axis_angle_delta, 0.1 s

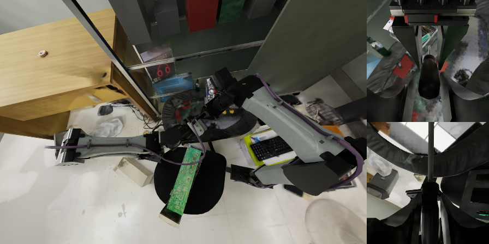R 244 -5 167, 10 34 -94, -60 -73 -32, 24. L 208 17 189, 79 -59 -15, -60 -72 -35, 30. Camera 18 10 657, 32 16 -93, 20 -98 -10

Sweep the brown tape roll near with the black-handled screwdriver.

right position: 0.1 0.0 0.0; rotation: 0.69 -0.67 0.28 0.4; gripper: 0.0
left position: -0.2 -0.1 0.1; rotation: -0.38 0.08 -0.92 0.1; gripper: 0.0
